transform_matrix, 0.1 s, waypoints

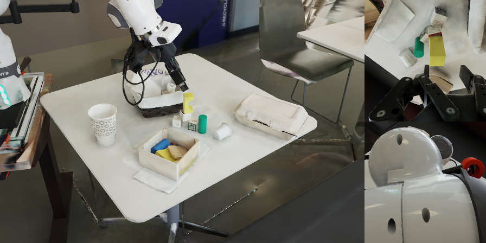R 603 -217 161, 47 -1 -88, 3 100 0, 54. Camera 428 -1177 684, 15 81 -57, 99 -17 1
matrix: -0.882 0.027 0.471 0.603 0.024 1.000 -0.013 -0.217 -0.471 0.000 -0.882 0.161; gripper: 0.054

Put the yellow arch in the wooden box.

matrix: -0.869 0.036 0.494 0.615 0.031 0.999 -0.020 -0.223 -0.495 -0.002 -0.869 0.155
